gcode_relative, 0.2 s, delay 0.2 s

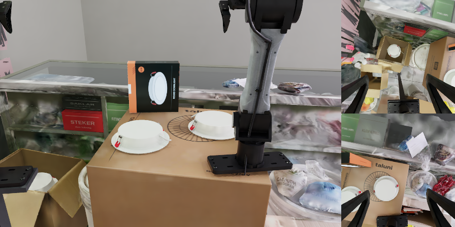R 274 -360 301, 47 -2 -88, -2 -100 1, 98. L 273 352 303, 48 -1 -88, 1 -100 2, 98. Camera -573 -47 375, 92 -11 -38, -12 -99 0

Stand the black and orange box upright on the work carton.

T2 G91 G1 X11.2 Y-25.7 Z-7.1 A-0.6 B-1.1 C-7.8 S79.7
